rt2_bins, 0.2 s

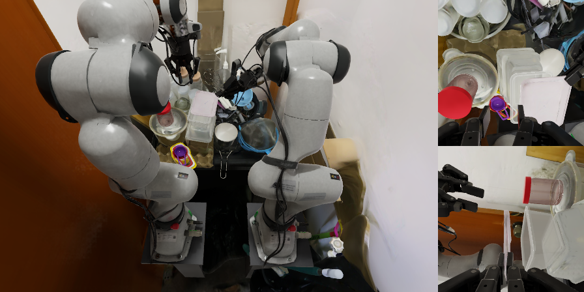R 450 25 322, -59 81 -1, 12 7 -99, 7. L 445 155 398, -16 -5 -99, -13 -99 7, 40. Camera -309 -5 959, 60 3 -80, 2 -100 -2

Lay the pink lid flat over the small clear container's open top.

0 128 128 126 128 128 129 254 128 129 128 129 128 128 141
